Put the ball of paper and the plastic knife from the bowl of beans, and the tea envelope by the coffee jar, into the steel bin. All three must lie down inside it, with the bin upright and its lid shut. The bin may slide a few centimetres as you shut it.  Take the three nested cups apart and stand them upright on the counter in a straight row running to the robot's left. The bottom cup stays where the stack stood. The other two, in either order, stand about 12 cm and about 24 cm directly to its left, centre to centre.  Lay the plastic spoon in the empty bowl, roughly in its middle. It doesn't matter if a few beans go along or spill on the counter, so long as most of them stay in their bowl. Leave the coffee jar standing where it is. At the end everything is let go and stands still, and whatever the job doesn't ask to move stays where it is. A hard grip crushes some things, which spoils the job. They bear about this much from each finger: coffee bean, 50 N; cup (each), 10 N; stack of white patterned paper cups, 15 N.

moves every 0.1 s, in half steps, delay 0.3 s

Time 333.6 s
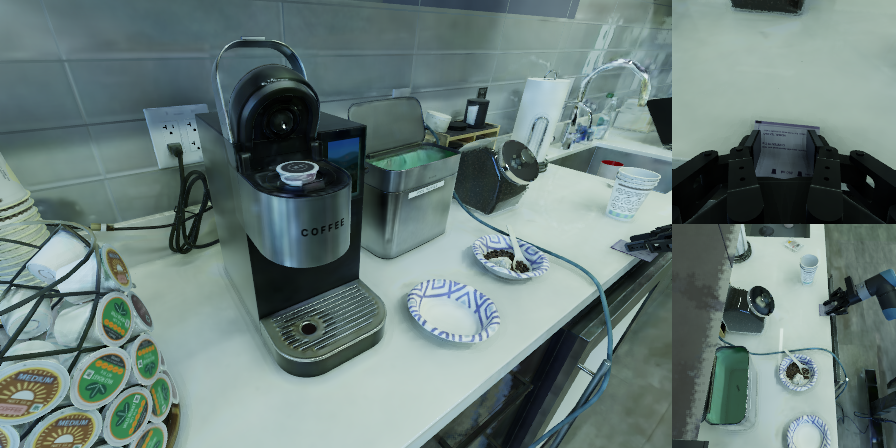C529 R676603413451564559576499564041

R515496486500504500520
R513496486500504500506
R513496488
R511496489
R511496489502504499500
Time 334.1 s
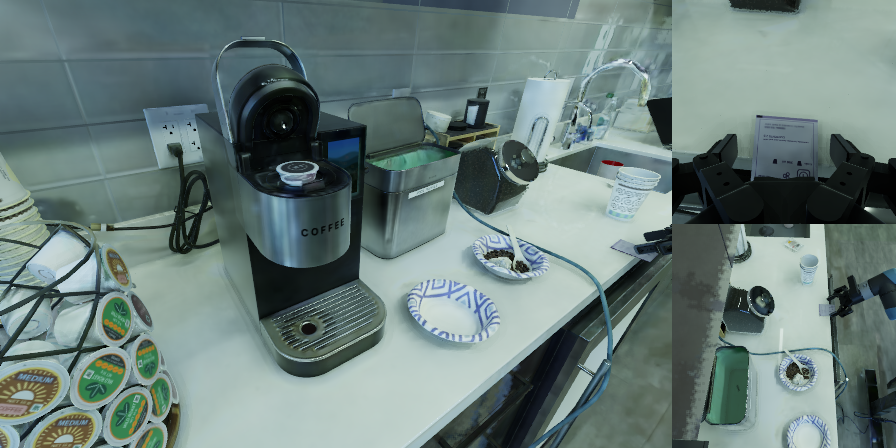C529 R678603411452564560578500563083

R509496489
R508496492
R506496492
R507496494
R507496494500502500500
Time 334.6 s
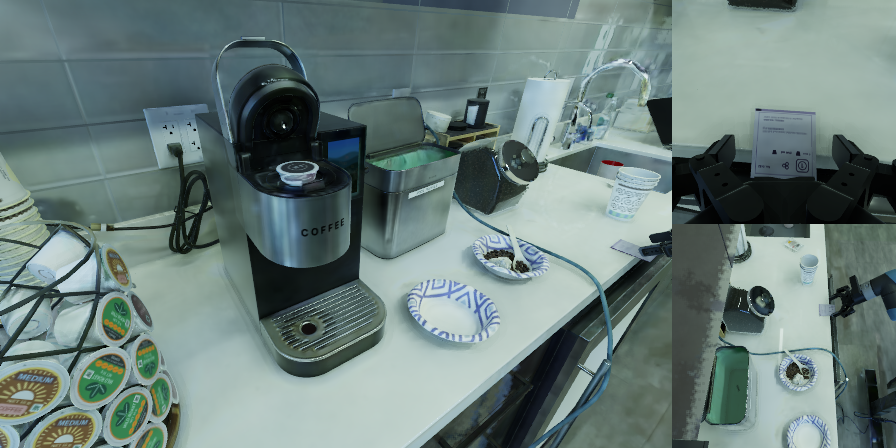C529 R680603410452564560579500562085

R507496494
R507496494
R506496492500504500500
R508496492
R508496492
